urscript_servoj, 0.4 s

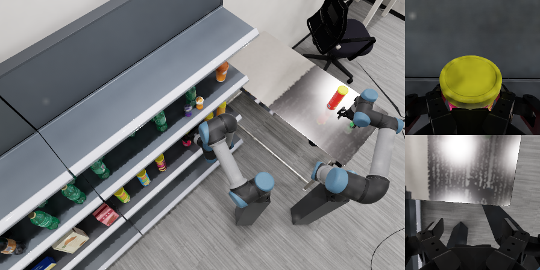R joints -204 -117 115 -88 -91 18, 326 -254 573, 1 -1 -100, -67 -74 0, 85. L joints -151 -27 115 -237 -78 -7, 477 729 187, 63 59 -51, 69 -73 0, 64. Camera -520 608 2080, 46 0 -89, -1 -100 0
servoj([-3.5663, -2.0504, 2.0100, -1.5417, -1.5808, 0.3059]) # right
rq_move(0) # right
servoj([-2.6308, -0.4692, 2.0053, -4.1334, -1.3588, -0.1290]) # left
rq_move(63) # left

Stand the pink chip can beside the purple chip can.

servoj([-2.6326, -0.5100, 2.0243, -4.1199, -1.3548, -0.1251]) # left
rq_move(183) # left
